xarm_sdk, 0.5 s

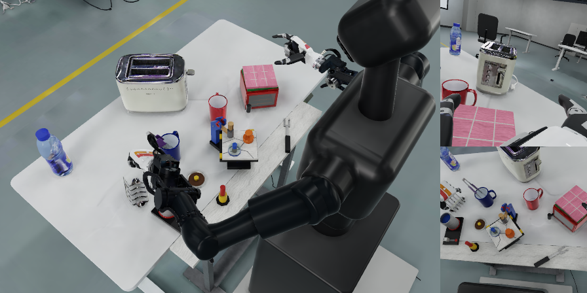R 458 -357 227, 78 63 -1, 61 -75 24, 105, tips -14 68 200, -17 196 211, -23 117 143, -43 121 142, -62 127 142. L 510 289 104, 14 22 -96, 85 -53 0, 95, tips -1 91 182, 5 208 187, 14 135 130, 34 139 128, 53 146 127. Camera -84 644 1135, 37 -46 -81, -78 -63 0
right.set_servo_cartesian([457.8, -357.2, 226.5, 92.8, -76.2, 126.4])
right.set_gripper_position(850)
right.move_thumb(-14.2, 68.5, 199.7)
right.move_index(-17.1, 195.7, 210.6)
right.move_middle(-22.6, 116.7, 143.0)
right.move_ring(-43.0, 121.4, 142.4)
right.move_little(-61.7, 127.1, 142.1)
left.set_servo_cartesian([509.9, 289.2, 104.2, -179.9, -15.2, 57.9])
left.set_gripper_position(850)
left.move_thumb(-0.8, 90.8, 181.7)
left.move_index(4.5, 207.6, 187.3)
left.move_middle(14.3, 134.6, 130.1)
left.move_ring(34.2, 139.0, 128.3)
left.move_little(53.1, 146.4, 127.5)

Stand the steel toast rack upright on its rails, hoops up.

left.set_servo_cartesian([512.9, 296.6, 71.7, -179.6, -15.1, 57.6])
